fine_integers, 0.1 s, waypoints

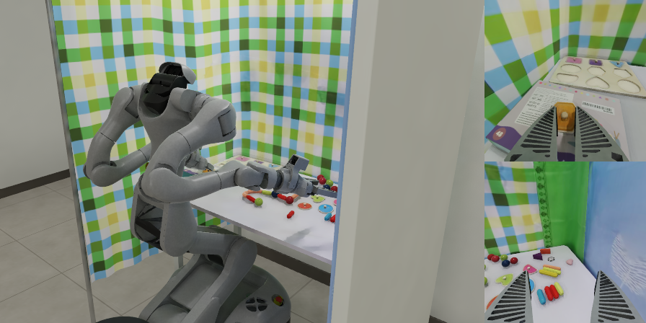R 326 -421 176, 88 -32 -35, -35 -94 -2, 119. L 421 276 56, 80 23 -55, 28 -96 0, 33. Camera -1012 -1138 825, 72 60 -34, 64 -77 0
32633,-42067,17574,23966,-4448,16693,11907,42088,27573,5605,-26276,-3779,-14215,3279

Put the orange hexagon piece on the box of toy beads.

32606,-41986,17589,23976,-4486,16681,11907,42510,27468,7753,-26273,-3673,-14208,3432
